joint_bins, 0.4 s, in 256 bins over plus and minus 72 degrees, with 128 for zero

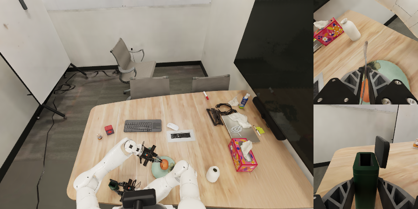R joints -26 -80 -41 -92 60 -29 -36, 291 215 41, 39 90 -21, 92 -40 0, 32. L joints 30 -63 -23 -82 -15 -8 -66, 391 -107 175, -23 -77 -60, -72 55 -43, 4. Camera -122 -66 1248, 70 -4 -71, -9 -100 -3

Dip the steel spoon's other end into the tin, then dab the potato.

128 128 128 128 128 128 128 65 125 127 142 113 165 128 131 0
